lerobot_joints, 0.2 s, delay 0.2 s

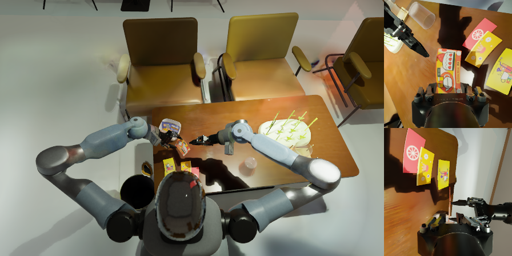R joints -118 -28 83 115 -19 36 -11, 419 -43 164, 14 76 -64, -14 65 74, 25. L joints 129 36 -93 -109 -23 -9 41, 445 31 114, 11 -63 -77, -58 59 -56, 57. Camera -95 -15 1231, 50 -2 -87, -1 -100 2
{"right_j1.pos": -118.5, "right_j2.pos": -27.9, "right_j3.pos": 82.6, "right_j4.pos": 114.6, "right_j5.pos": -18.6, "right_j6.pos": 35.9, "right_j7.pos": -11.3, "right_grip.pos": 24, "left_j1.pos": 129.0, "left_j2.pos": 36.3, "left_j3.pos": -92.6, "left_j4.pos": -109.1, "left_j5.pos": -22.8, "left_j6.pos": -8.9, "left_j7.pos": 41.2, "left_grip.pos": 55}

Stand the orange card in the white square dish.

{"right_j1.pos": -120.6, "right_j2.pos": -31.2, "right_j3.pos": 82.8, "right_j4.pos": 112.7, "right_j5.pos": -18.9, "right_j6.pos": 36.0, "right_j7.pos": -9.3, "right_grip.pos": 23, "left_j1.pos": 129.0, "left_j2.pos": 36.2, "left_j3.pos": -92.8, "left_j4.pos": -108.9, "left_j5.pos": -22.8, "left_j6.pos": -8.9, "left_j7.pos": 41.2, "left_grip.pos": 45}
